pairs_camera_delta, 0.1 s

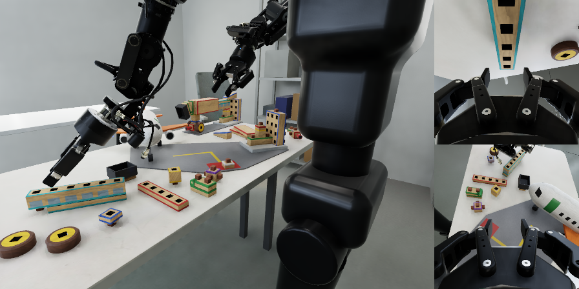R 13 -170 763, -52 83 -23, -78 -34 52, 50. L -351 67 518, -66 75 -3, 36 28 -89, 56. Camera 296, 0 -96 -29

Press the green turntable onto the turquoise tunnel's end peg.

R: position x=+0 y=+0 z=+0 grip=+2 | L: position x=-2 y=+0 z=-1 rotation rx=-0.1 ry=-0.5 rz=+0.3 grip=+1
